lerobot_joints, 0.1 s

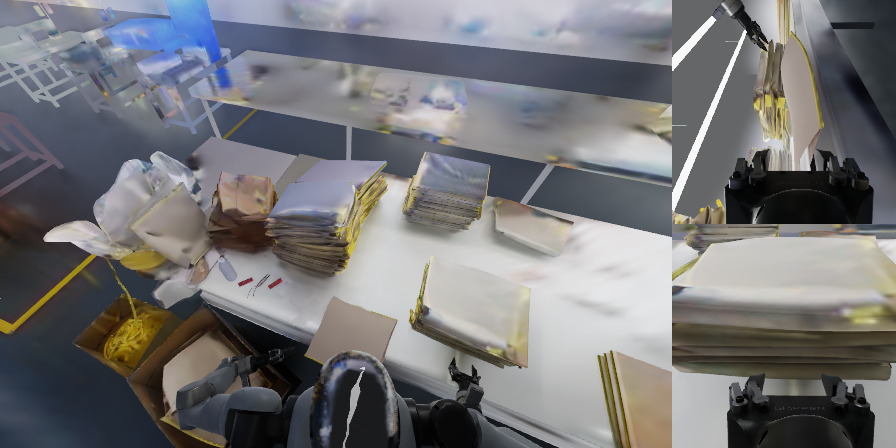R joints -153 24 44 124 63 28 41, 239 -470 129, 76 -32 -57, -38 -92 0, 69. L joints 61 -40 35 -44 85 -26 -87, 296 249 37, 32 -95 -1, 0 1 -100, 54. Camera -43 14 1371, 63 3 -77, 2 -100 -3
{"right_j1.pos": -152.9, "right_j2.pos": 24.2, "right_j3.pos": 43.6, "right_j4.pos": 123.8, "right_j5.pos": 62.8, "right_j6.pos": 28.0, "right_j7.pos": 40.6, "right_grip.pos": 68, "left_j1.pos": 60.5, "left_j2.pos": -39.6, "left_j3.pos": 35.1, "left_j4.pos": -44.2, "left_j5.pos": 85.0, "left_j6.pos": -25.8, "left_j7.pos": -87.5, "left_grip.pos": 53}

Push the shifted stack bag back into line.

{"right_j1.pos": -152.3, "right_j2.pos": 24.2, "right_j3.pos": 43.1, "right_j4.pos": 123.8, "right_j5.pos": 62.8, "right_j6.pos": 28.0, "right_j7.pos": 40.6, "right_grip.pos": 68, "left_j1.pos": 60.5, "left_j2.pos": -39.6, "left_j3.pos": 35.1, "left_j4.pos": -44.2, "left_j5.pos": 85.0, "left_j6.pos": -25.8, "left_j7.pos": -87.5, "left_grip.pos": 55}
